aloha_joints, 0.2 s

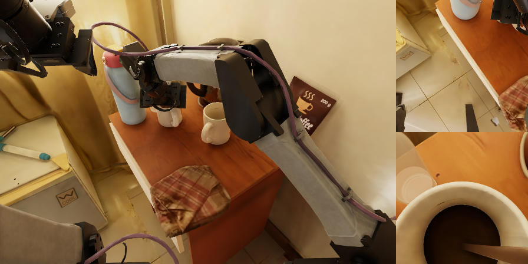R joints 45 147 131 -46 29 42, 478 134 79, 63 -5 -78, -8 -100 1, 81. L joints 12 74 90 -79 6 11, 271 271 308, 46 -1 -89, -1 -100 0, 89. Camera -110 31 510, 72 1 -69, -1 -100 -3
[0.211, 1.286, 1.574, -1.387, 0.103, 0.196, 0.99, 0.784, 2.563, 2.284, -0.810, 0.503, 0.736, 0.90]

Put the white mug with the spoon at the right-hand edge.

[0.211, 1.286, 1.574, -1.387, 0.103, 0.196, 1.00, 0.787, 2.526, 2.314, -0.837, 0.520, 0.731, 0.45]
